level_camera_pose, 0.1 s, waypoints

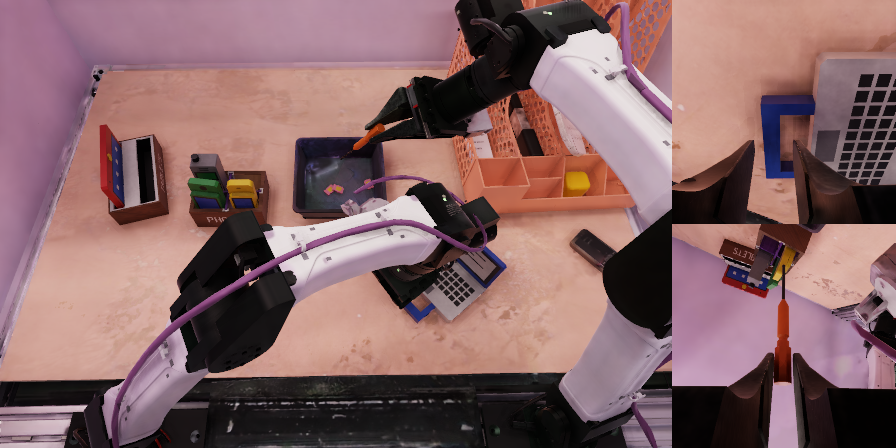R 64 456 398, -63 77 12, 25 35 -90, 13. L 112 666 238, -16 97 20, 78 0 63, 31. Camera 701, 0 88 48, 100 0 0
R516614349437577512525535410013 L528667309484597520578500563031

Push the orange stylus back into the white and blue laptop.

R516614349437576511526534410000 L527670311484597520578500563032
